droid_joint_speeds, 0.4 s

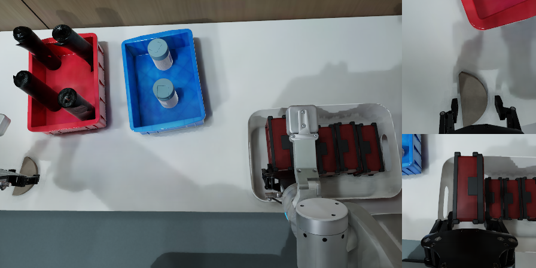R joints 90 55 -100 -85 122 41 -37, 566 -286 174, 47 4 -88, 9 -100 0, 46. L joints -76 36 98 -52 -102 54 8, 558 325 34, 21 -3 -98, -17 -99 0, 59. Camera 459 -194 861, 25 10 -96, 4 -100 -9

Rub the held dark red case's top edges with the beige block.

[-0.23, -0.11, -0.09, 0.18, -0.20, -0.20, 0.22, 1.00, -0.20, 0.16, -0.08, -0.25, -0.18, 0.24, 0.21, 0.00]
